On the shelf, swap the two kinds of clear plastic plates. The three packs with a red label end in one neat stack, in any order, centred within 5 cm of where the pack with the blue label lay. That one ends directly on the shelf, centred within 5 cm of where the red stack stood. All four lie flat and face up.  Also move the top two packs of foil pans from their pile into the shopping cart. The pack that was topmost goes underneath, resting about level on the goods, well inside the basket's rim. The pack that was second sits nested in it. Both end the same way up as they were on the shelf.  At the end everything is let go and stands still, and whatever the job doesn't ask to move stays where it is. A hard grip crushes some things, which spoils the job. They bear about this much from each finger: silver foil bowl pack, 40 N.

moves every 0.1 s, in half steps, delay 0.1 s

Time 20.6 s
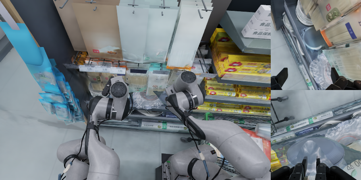C556 R573712377510596524408500539022e597633245 L482701375496588547544459580089e460662227

R577496488500506500490 L532534502500480484500
R545498490 L519520504499488490500
R507500495 L519530506499484488500
R492502499 L529546506499474478500
R498502500 L533568508499470476500
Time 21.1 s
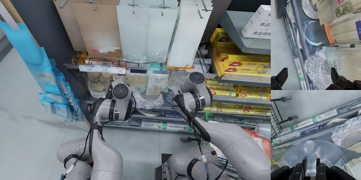C556 R584712376511596524409500541022e597634241 L490710375501589546521455587089e463662228

L528568511501470478500
L517542508500482486500
L519542508500484486500
L521554507500476480500
L515550508500482486500
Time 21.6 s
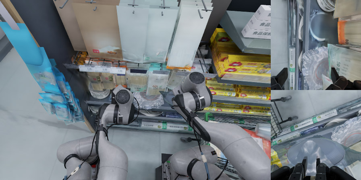C556 R584712376511596524409500541022e597634241 L495724377507589546494454589089e466662229

L515548508500482486500
L523550507498476480500
L517548508500482486500
L515546510502480486500e524502513
L521554507500474480500e524500517
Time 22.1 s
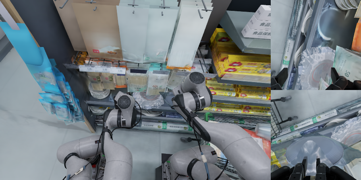C556 R584712376511596524409500541022e597634242 L499735378511587547472457586089e469660233

L515550506500482488500
L514544512500482486500
L520546512499474478500
L520564516499470476460
L517556520501470476460
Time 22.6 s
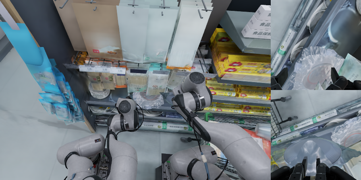C556 R584712376511596524409500541022e597634242 L503748380515586549449464578088e474659238

L515548522493472477460
L511546523489472477460
L507538525485472476460
L505534526487472475460
L501530526487474477460
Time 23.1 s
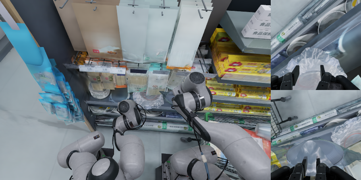C556 R584712376511596524409500541022e597634242 L506760386521586545422487561039e484655252

L501526528487474477465
L500526528485472478475
L498524529485472478484
L500524528487472477494
L498524529487474475500
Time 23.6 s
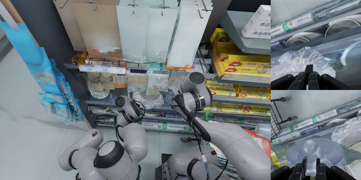C556 R584712376511596524409500541022e597634242 L506766392528587541409509541004e489653264

L497526527487474475500
L498524529487472475500
L499522526487474479496
L501518522490480483514
L500514518492484487500
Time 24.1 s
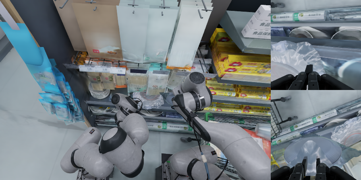C556 R584712376511596524409500541022e597634242 L505772399536585539407532516003e492652277

L499508508495492493500
L501508506495492495492
L499508508495490491486
L500510512495490491489
L498510514495490491500
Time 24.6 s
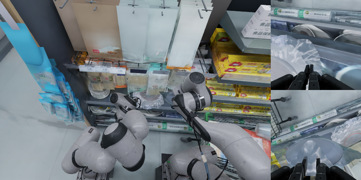C556 R584712376511596524409500541022e597634242 L505774401539584538409541505005e493652282

L500510512495488491500
L501508506497494494500
hold
hold
hold
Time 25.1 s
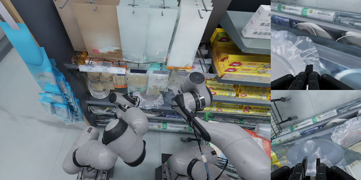C556 R584712376511596524409500541022e597634242 L504776403541583538411545499004e494652286

hold
hold
hold
hold
hold
